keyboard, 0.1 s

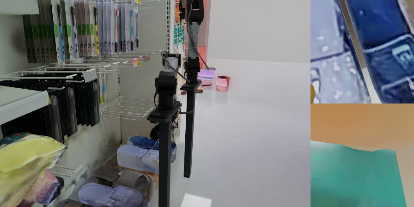R 61 35 1694, -78 54 32, 37 -2 93, 94. L 21 640 1260, -39 85 35, 63 -4 78, 94. Camera 848, 0 33 94, 100 0 0

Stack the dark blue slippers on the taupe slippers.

L> a6 f7 w12 i2 q2 j2
